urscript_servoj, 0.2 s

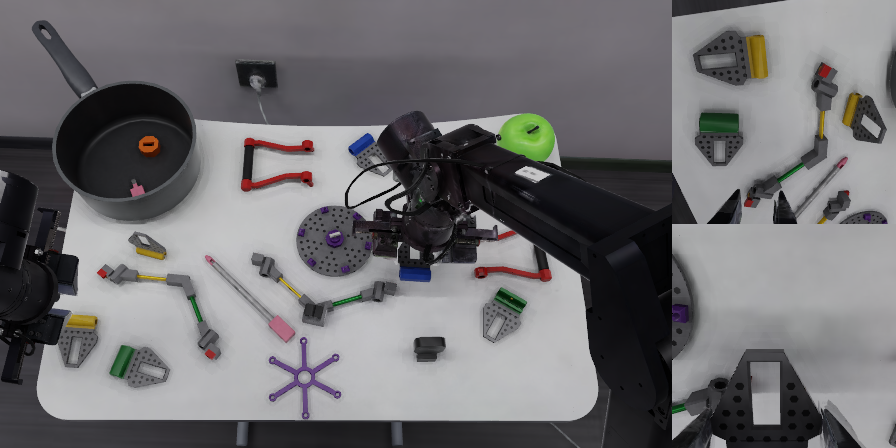R joints 28 115 78 -50 0 30, 333 -129 69, 1 3 -100, -5 -100 -3, 51. L joints -7 69 49 -54 0 -89, 242 272 154, 21 -4 -98, 97 -14 21, 15. Camera 19 -13 841, 42 -2 -91, 0 -100 2
servoj([0.4845, 2.0123, 1.3654, -0.8671, -0.0081, 0.5279]) # right
rq_move(106) # right
servoj([-0.1302, 1.2128, 0.8556, -0.9446, -0.0044, -1.5520]) # left
rq_move(211) # left

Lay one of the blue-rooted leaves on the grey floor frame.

servoj([0.4922, 2.0328, 1.4103, -0.8862, -0.0146, 0.3259]) # right
rq_move(226) # right
rq_move(207) # left
